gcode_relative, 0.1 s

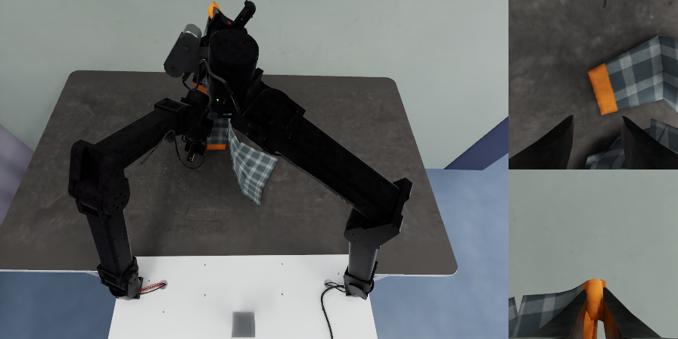R 376 41 532, 98 17 8, 4 -61 79, 12. L 423 122 87, 32 -13 -94, 89 -30 35, 36. Camera -98 -17 832, 49 -2 -87, -1 -100 1

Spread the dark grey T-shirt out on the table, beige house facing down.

T1 G91 G1 X0.0 Y0.0 Z0.0 A0.0 B0.0 C0.0 S0.0
T2 G91 G1 X1.2 Y-1.1 Z-1.0 A-0.1 B0.1 C0.9 S36.4
